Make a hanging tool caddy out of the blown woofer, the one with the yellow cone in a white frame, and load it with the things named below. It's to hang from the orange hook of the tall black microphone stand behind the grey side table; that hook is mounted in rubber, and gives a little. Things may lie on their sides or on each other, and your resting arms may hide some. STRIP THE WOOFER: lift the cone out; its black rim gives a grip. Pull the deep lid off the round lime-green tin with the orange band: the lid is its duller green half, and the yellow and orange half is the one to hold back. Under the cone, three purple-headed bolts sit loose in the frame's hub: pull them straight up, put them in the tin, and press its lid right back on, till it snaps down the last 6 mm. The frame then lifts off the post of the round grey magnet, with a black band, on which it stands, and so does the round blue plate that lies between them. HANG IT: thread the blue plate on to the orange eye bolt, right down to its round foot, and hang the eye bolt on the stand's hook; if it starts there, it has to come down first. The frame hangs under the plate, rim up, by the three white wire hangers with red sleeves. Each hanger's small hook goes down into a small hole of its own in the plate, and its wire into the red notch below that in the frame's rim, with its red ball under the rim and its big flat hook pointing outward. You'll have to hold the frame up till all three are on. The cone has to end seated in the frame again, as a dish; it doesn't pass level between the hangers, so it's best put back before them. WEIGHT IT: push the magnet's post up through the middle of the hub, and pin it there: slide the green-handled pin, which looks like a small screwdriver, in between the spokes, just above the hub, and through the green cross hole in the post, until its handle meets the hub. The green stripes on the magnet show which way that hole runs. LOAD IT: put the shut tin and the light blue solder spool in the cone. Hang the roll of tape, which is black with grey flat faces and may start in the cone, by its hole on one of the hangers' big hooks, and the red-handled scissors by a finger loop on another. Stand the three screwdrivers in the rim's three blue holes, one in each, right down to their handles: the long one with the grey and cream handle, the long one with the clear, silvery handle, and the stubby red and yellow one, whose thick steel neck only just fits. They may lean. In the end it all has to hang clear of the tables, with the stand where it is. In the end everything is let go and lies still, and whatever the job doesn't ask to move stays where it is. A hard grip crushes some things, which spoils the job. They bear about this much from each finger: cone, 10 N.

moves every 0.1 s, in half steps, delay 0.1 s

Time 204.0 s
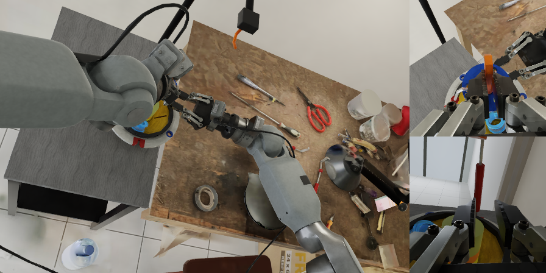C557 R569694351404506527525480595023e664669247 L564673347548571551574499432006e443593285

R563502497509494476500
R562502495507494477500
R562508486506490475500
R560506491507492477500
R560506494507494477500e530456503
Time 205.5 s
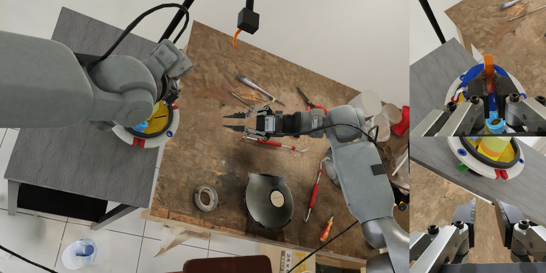C557 R613700342422562510482462591023e682643247 L564673347548571551574499432006e443593285

R545502494504492479500
R542500496505492481500
R559510485503488470500e513458502
R544500492504492479500e511458503
R546500491501492478500
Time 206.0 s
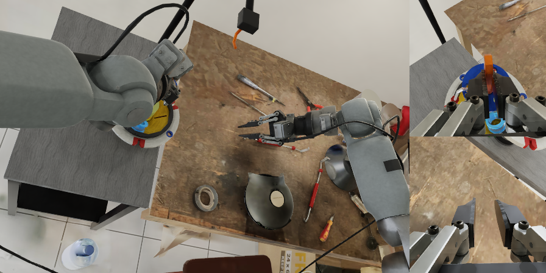C557 R626702339438578506466466588023e684635248 L564673347548571551574499432006e443593285

R561510484500488469500
R545500494502492480500
R544500492502492480500e507462503
R562508486498488471500e508454505
R549500491500490477500
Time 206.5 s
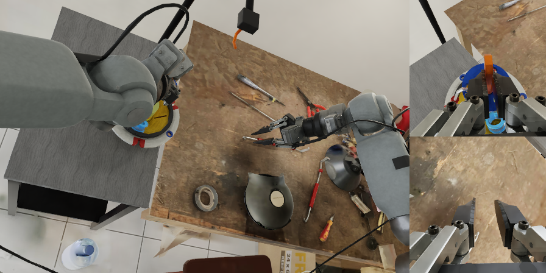C557 R640704336455590502452475584023e686628248 L564673347548571551574499432006e443593285

R546500491499492479500
R562508483498488473500
R549502489499492479500e504464502
R545500489498492478500e503456505
R564504482496488470500
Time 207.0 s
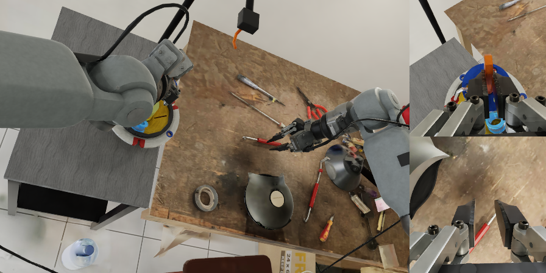C557 R653706333475597498441487580023e687621249 L564673347548571551574499432006e443593285

R548502487496490479500
R546504486496492479500
R561504484495490473500e498460508
R546502486496492479500e496454509
R553502484495492477500
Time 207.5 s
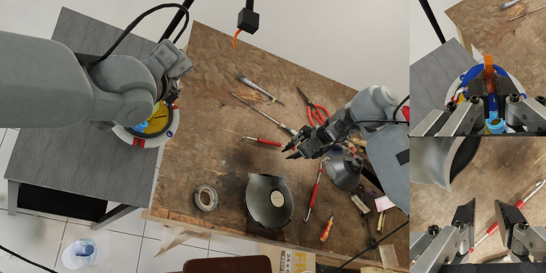C557 R667707329497600493434504575023e687615250 L564673347548571551574499432006e443593285

R562506479493490474500
R551508480492490479500
R546510476492490479500e493466511
R556512473490490476500e491458512
R555510471491490477500
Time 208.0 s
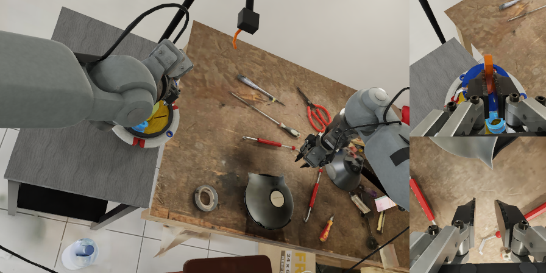C557 R681709323519597487430522568023e686609251 L564673347548571551574499432006e443593285

R551514469489488481500
R552520462486486481500e493478511
R546520465487488482500e489470516
R546516465485484483500
R546516465486484485500
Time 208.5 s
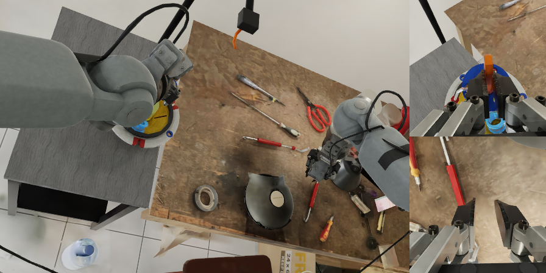C557 R695713315537591480429541557023e684604254 L564673347548571551574499432006e443593285

R538518465487486489500
R521512478491490494500e485470518
R517510482492492495500e481462523
R525502483491492494500
R523504484492492495500
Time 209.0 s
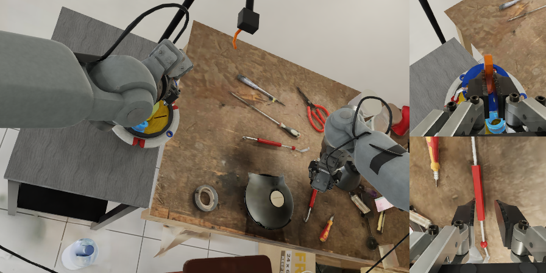C557 R702717308546586476427551545023e682600257 L564673347548571551574499432006e443593285

R516506488495494496500e486480516
R512506488496496498500e482474520
R514500492495496496500
R512500493496496498500
R509502495496496498500
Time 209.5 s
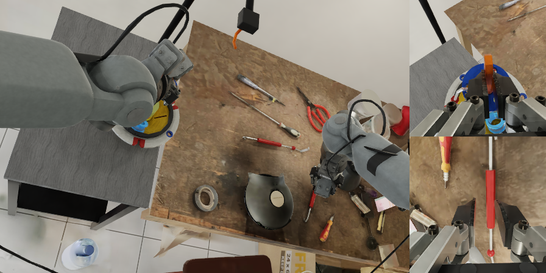C557 R706718305549583475426555539023e679597260 L564673347548571551574499432006e443593285

R508504493e486484516
R508504493496496498500e483480518
R511498495498496497500
R504498500
hold
